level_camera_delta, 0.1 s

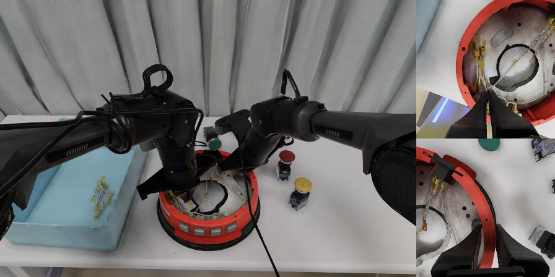R 83 491 454, -12 94 32, 88 -5 47, 18. L -47 452 347, 4 99 11, 87 -8 48, 2. Camera 552, 0 66 75, 100 1 0

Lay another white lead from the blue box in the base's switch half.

R503505498497503500495 L483536497496500505498
